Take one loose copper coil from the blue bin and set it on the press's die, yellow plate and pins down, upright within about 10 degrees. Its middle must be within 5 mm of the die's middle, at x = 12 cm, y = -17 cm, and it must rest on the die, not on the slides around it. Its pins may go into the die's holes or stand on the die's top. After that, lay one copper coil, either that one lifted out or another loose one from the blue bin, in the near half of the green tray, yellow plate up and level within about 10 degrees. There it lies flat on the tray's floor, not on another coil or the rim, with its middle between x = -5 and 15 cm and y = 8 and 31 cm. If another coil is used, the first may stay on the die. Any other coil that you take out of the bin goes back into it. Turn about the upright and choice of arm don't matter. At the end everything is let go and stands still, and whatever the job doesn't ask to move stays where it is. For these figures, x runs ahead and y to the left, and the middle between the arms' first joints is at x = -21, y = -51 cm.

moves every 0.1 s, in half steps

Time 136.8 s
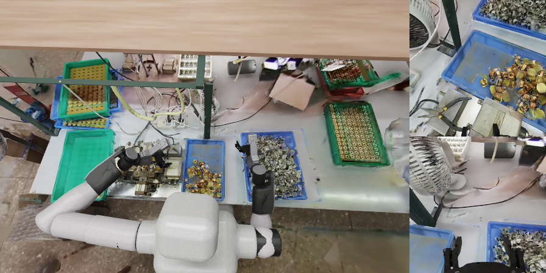C567 R550771358490555583599501511071e560768230 L451775331551583521539499408044e365702257

L637500466504562498500
L634504456502562501500e544566595
L628522447501562506500e557572600
L628538445502560508500
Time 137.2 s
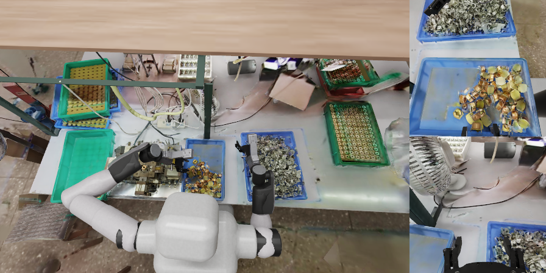C567 R550771358490555583599501511071e560768230 L476778322552585499495502400044e375713277

L614558440501560516500
L606566444505560518500
L586564452503552517500
L570558458504544515500
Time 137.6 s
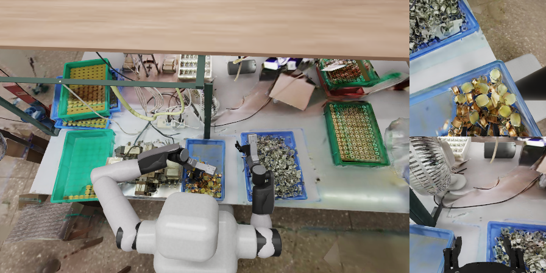C567 R550771358490555583599501511071e560768230 L495791312538591483457501410044e392720296

L544542475505528511500e565516540
L531528480503518507500e545512523
L514514490501508503500
L505506493
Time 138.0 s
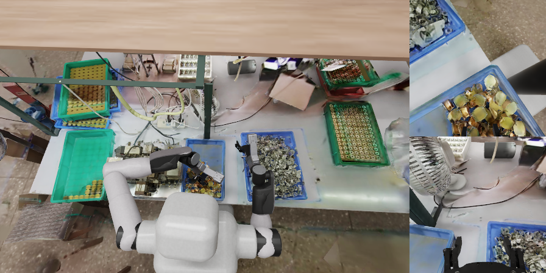C567 R550771358490555583599501511071e560768230 L501796308532593480447500415044e401722301

hold
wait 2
L504510498
L509518494
L513530487
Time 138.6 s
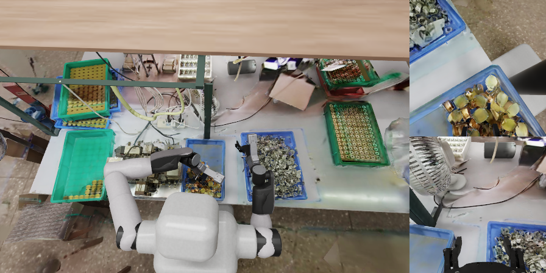C567 R550771358490555583599501511071e560768230 L502798308532593481447501415044e402723301

L515536486
L512536486
L509532487
L506526492
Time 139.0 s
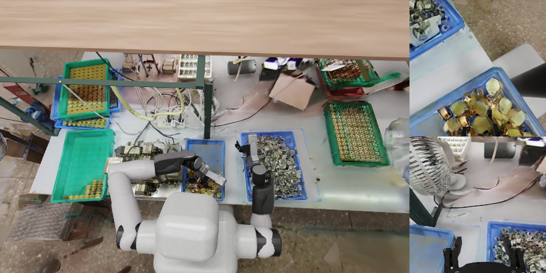C567 R550771358490555583599501511071e560768230 L504805306532593481447501415044e404726301

L503520492
L502514497
L502510497
L501506498
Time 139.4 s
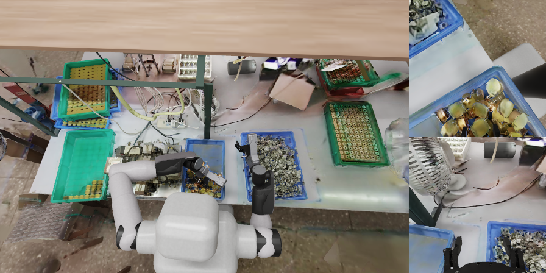C567 R550771358490555583599501511071e560768230 L504807306532593481447501415044e405727301

L499502497
hold
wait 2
L501502498500500500475
L501500498500500500475
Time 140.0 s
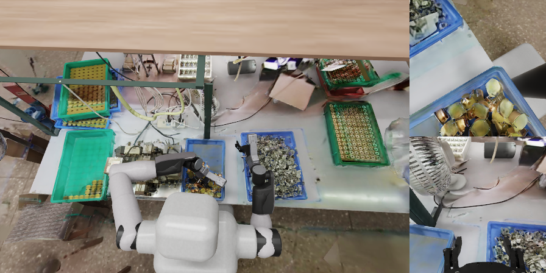C567 R550771358490555583599501511071e560768230 L504807306532593481447501415037e405727300

L501500498500500500484
L499500497499500502485
L498500499499500502485
L500500500500500500485
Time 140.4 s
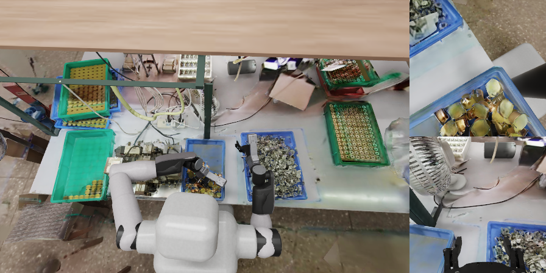C567 R550771358490555583599501511071e560768230 L504807306532593481447500415036e405727301

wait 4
L500484500
L500468500
L490434508499494497490
L483408515499486494490
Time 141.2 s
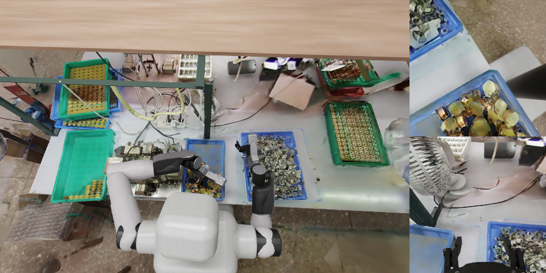C567 R550771358490555583599501511071e560768230 L502799305533592480450499414036e401724299

L457394541500468490490
L435392552499456484490
L411414565500446483490
L401434566500440483490
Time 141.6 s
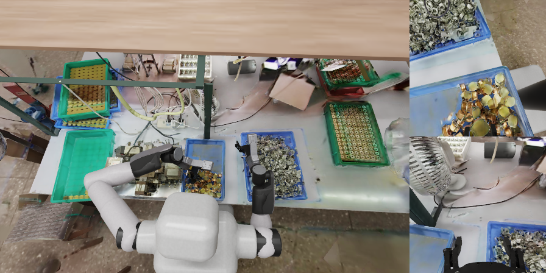C567 R550771358490555583599501511071e560768230 L492781314546588489474501403036e386719290

L389454562499436484490e411494383
L383464561499436487490e424486380
L374482552500436490490
L368492550502438494490
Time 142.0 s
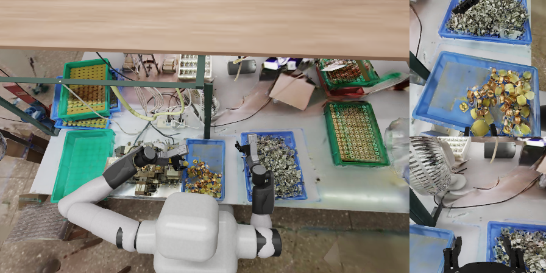C567 R550771358490555583599501511071e560768230 L466773327555582515525500403036e369713265

L361500543501440498490
L359502539500442500490
L356504530499448502490
L353502523498454503490
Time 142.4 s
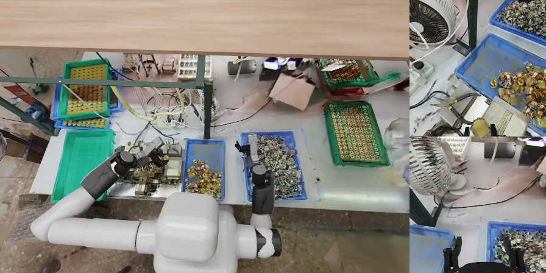C567 R550771358490555583599501511071e560768230 L439773335547581534560499420036e363698248

L351500512497462505490
L351500505497466505490
L351498497495470507490e514412459
L352496493495474507490e517420468
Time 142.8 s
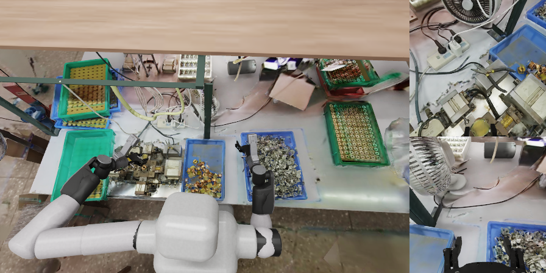C567 R550771358490555583599501511071e560768230 L411772335537583542577499436036e365682238

L353496489494478508490
L351496487494478508490
L353494489495476507490
L353494489495476504490
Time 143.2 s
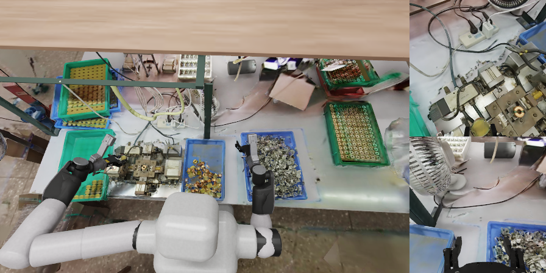C567 R550771358490555583599501511071e560768230 L382772333527586543585499448036e367673234

L354494490496476502490
L353492491498476503490
L354496490497476505490
L354500490497476505490
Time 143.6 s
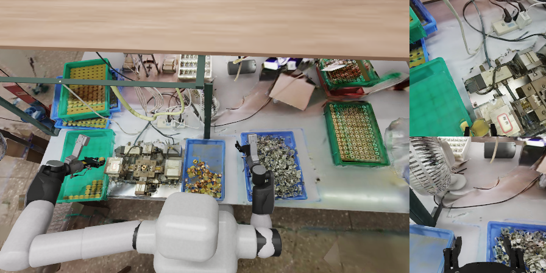C567 R550771358490555583599501511071e560768230 L353770331518588545593500463036e367674235

L367532489492478504490
L376560486487478508490
L411596488483480510490
L436614490482484512490
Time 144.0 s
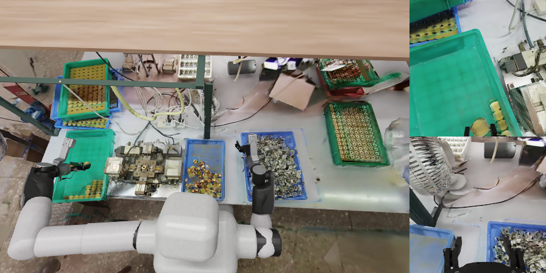C567 R550771358490555583599501511071e560768230 L332781328507592539597503476036e365681240

L470612494483490508490
L485598497485492507490
L496568502491496506490
L502546501495498504490
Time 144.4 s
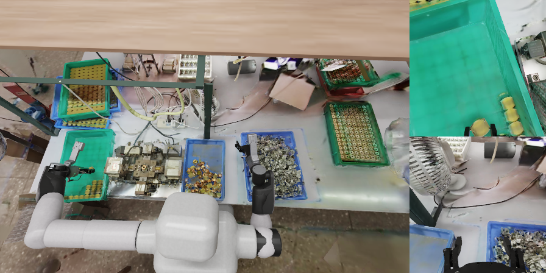C567 R550771358490555583599501511071e560768230 L328802326499596529598507481036e363696246

L499518502
L499506502
hold
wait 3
L501508506
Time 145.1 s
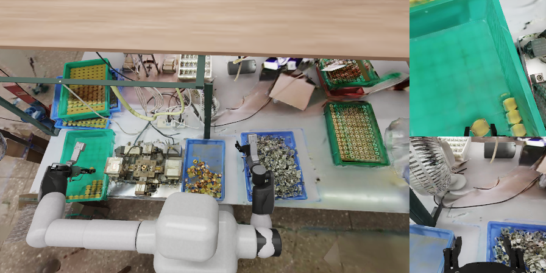C567 R550771358490555583599501511071e560768230 L327804326498596528598507481036e363698247

L500516507
L503526509
L502530511
L503528509
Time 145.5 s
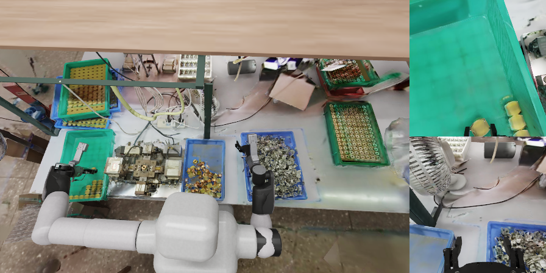C567 R550771358490555583599501511071e560768230 L328809327498596528598507481036e363702249

L502524508
L500518507
L501514506
L499510504
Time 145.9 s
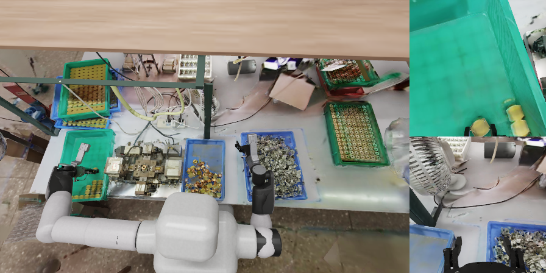C567 R550771358490555583599501511071e560768230 L328813328499596528598507481036e364705250

L501506503
hold
hold
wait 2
L502500501500500500515
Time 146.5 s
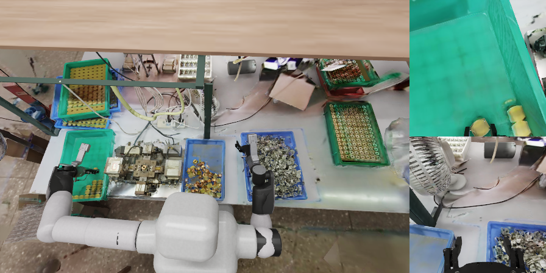C567 R550771358490555583599501511071e560768230 L328813328498596528598507481036e364706250

L502500501500500500515
L500500500500500500512
hold
hold
